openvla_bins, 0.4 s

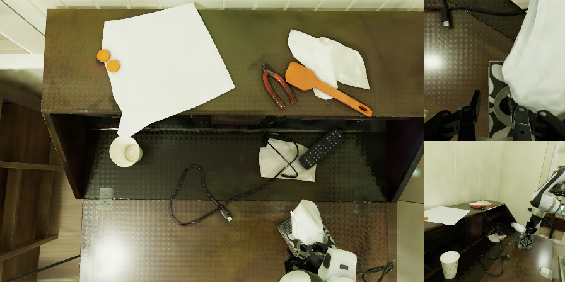R 236 300 939, -17 -15 97, 85 -52 7, 41. Camera 1091, -1 -9 -100

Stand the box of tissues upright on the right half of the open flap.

134 134 80 129 128 128 115
